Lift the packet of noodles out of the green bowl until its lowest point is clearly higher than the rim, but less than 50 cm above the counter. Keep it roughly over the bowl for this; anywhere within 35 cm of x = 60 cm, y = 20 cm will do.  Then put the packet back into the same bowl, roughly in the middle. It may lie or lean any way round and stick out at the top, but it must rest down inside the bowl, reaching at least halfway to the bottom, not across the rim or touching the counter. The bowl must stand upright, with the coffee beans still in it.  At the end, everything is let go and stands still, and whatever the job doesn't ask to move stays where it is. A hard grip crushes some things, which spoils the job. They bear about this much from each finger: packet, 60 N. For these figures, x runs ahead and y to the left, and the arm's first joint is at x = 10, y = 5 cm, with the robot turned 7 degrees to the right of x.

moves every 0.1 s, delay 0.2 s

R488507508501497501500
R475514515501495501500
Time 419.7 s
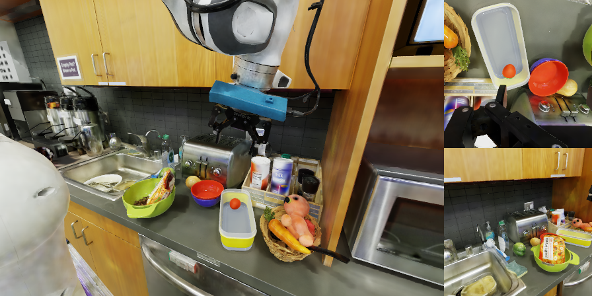C520 R507543360483595528406476524087e429449267

R460523525502492502500
R450528533504490502500
R446532536505489502500
R445533536505488502500
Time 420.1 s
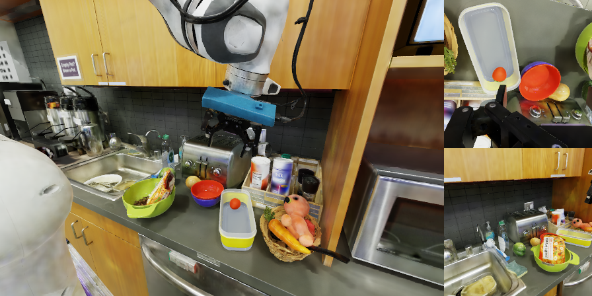C520 R497548365479594526405474518087e430449268

R446533536506488502500
R447533536506488502500
R447533536505488501500
R448534536505488501500
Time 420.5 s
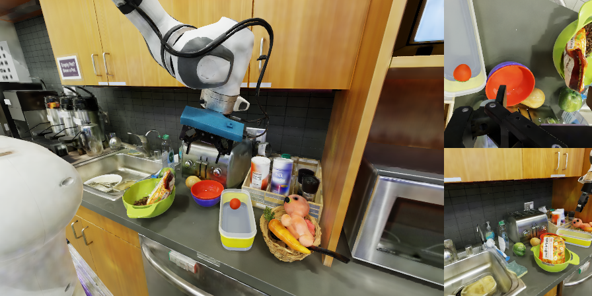C520 R480558375472592527405470505087e433449270

R448534536505488501500
R449535536505488502500
R457531531504489501500
R466527527503491500500
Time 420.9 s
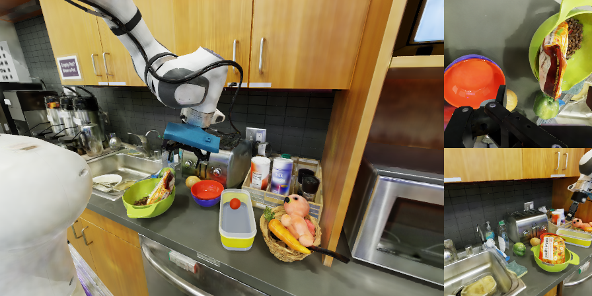C520 R462567386466590527406467492087e437447278

R481517518503494499500
R493509513503497499500
R501502509503499499500
R504498508
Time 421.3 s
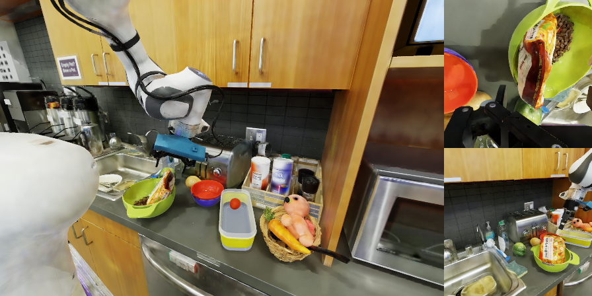C520 R452575390464590525407466485087e439447286

R504497508
R504497507
R503498506
R502499504
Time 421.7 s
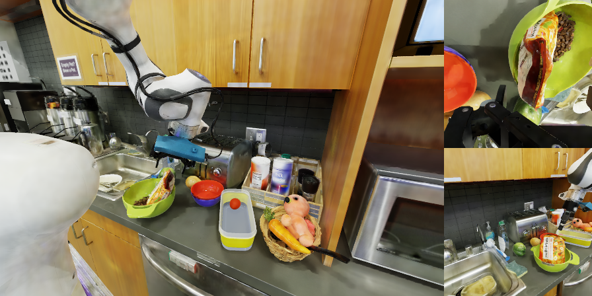C520 R453574391464589526407467485087e439447287

R501501502
hold
hold
hold
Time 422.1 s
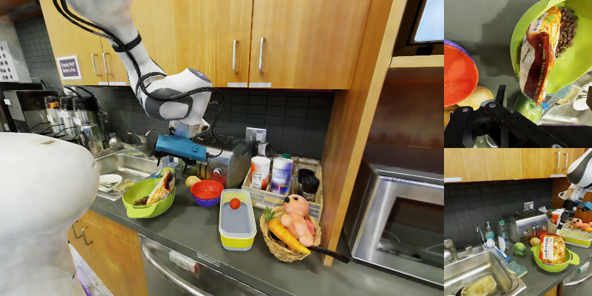C520 R453574392464589527407467484087e439447287

hold
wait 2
R494514505
R489528509
R485541511498500500500
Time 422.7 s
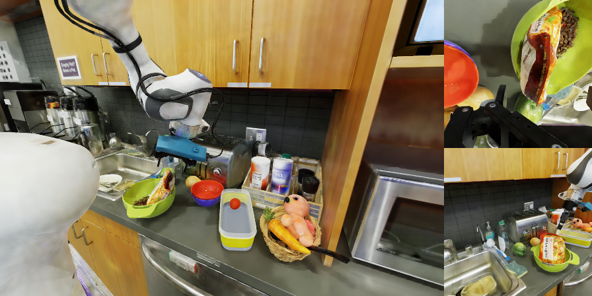C520 R453574393464589528407467484087e439447290

R485548511497500499500
R490543510497500498500
R494534510
R499519507499499499491
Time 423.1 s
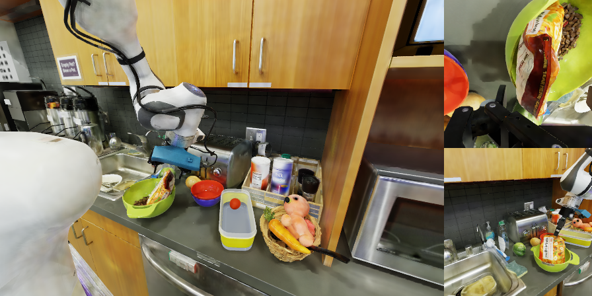C520 R447585396464589527407467485087e439447299

R502507505500499500491
R503499503500500500460
R503495501501500500460
R502495500501500500460
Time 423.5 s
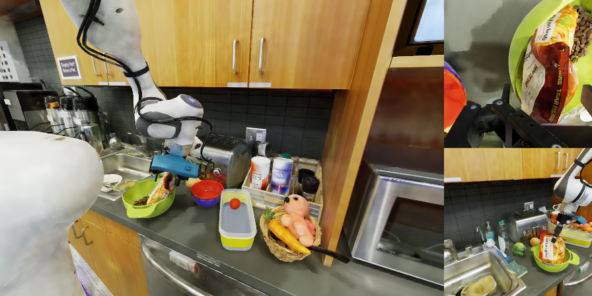C520 R447591397465590526407468485074e438448308

R502496499500500500460
R502496498500500501460
R502496498500500501460
R501497497500500501460
